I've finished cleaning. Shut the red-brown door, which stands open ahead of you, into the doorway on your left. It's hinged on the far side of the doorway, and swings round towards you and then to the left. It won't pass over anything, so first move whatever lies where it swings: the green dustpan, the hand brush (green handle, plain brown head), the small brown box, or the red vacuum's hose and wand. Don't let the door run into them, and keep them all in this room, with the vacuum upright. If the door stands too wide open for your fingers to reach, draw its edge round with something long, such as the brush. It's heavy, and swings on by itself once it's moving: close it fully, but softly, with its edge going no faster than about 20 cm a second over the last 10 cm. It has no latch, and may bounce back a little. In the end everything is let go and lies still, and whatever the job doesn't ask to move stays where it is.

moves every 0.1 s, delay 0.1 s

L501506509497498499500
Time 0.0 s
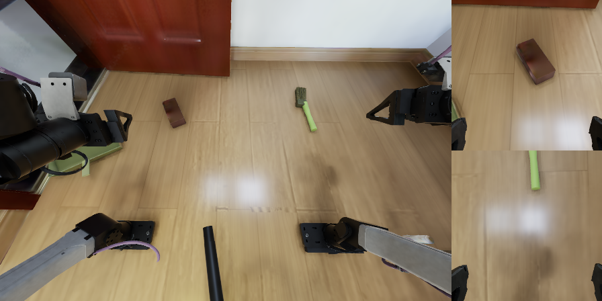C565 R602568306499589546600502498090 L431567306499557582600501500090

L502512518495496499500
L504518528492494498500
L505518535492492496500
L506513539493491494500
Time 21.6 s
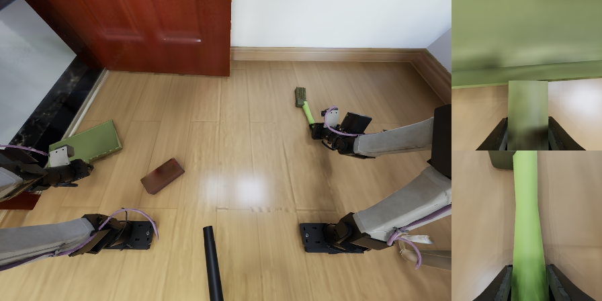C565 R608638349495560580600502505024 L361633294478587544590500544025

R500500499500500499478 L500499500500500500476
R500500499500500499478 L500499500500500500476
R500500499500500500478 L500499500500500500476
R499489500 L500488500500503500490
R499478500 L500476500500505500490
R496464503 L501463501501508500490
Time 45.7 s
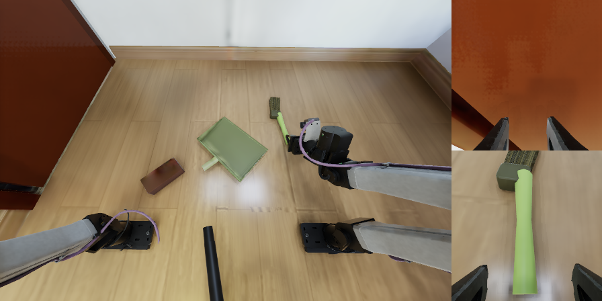C565 R575625326490558581599500512061 L324558291405531498507528596031

R500488500 L512500494499497499509
R500486502 L511497494
R500488501 L510495493
R500490501 L510496493
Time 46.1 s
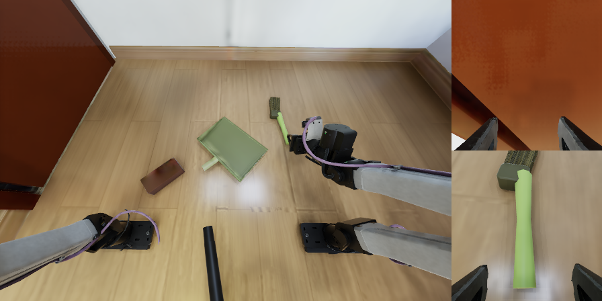C565 R575622325490560580599500512061 L327558291405532497507529595044

R499489501 L510496494
R499488503 L509496494
R499491503 L506496494
R499493503 L504497493
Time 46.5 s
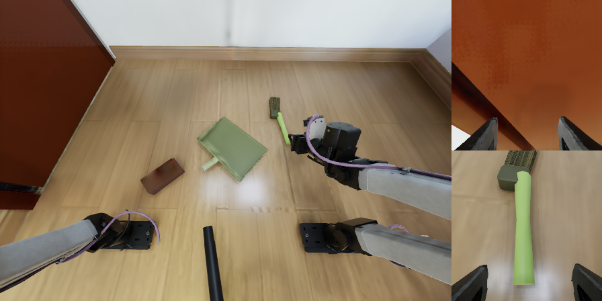C565 R575620325490560579599500512061 L330557291405532497507530595044

R499495503 L502497494
R499495504 L502497494
R499494505 L502497495
R498494505 L502497495
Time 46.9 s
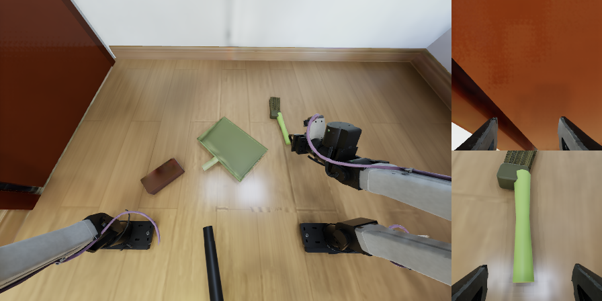C565 R575621324491561579599500512061 L330557290405532497507530595044

R498494504 L502497495
R498496503 L501498497
R499499501
hold
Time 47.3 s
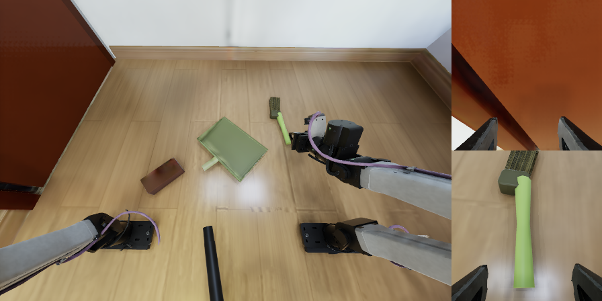C565 R575619326490560579599501512061 L330556289405531495505529596044

hold
hold
hold
hold
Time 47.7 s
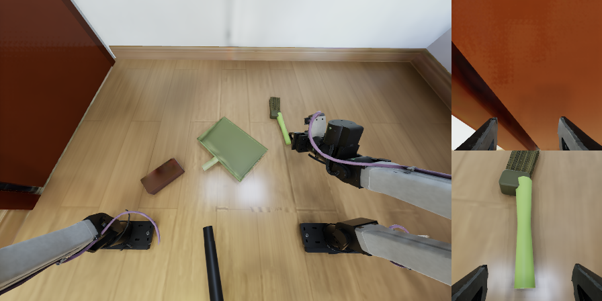C565 R575619326489560579599501513061 L330556289405531495504529596044

hold
hold
hold
hold
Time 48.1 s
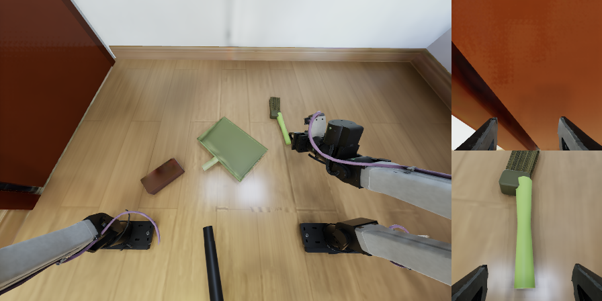C565 R575619326489560579599501513061 L330556289405531495504529596044

hold
hold
hold
hold
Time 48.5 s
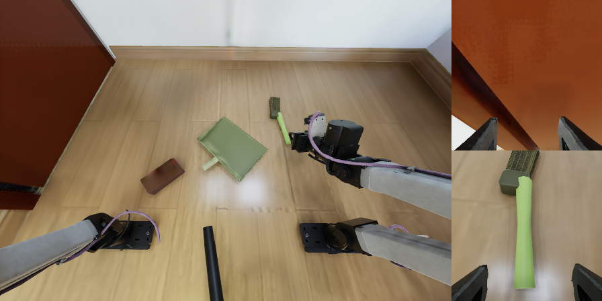C565 R575619326489560579599501513061 L330556289405531495504529596044

done
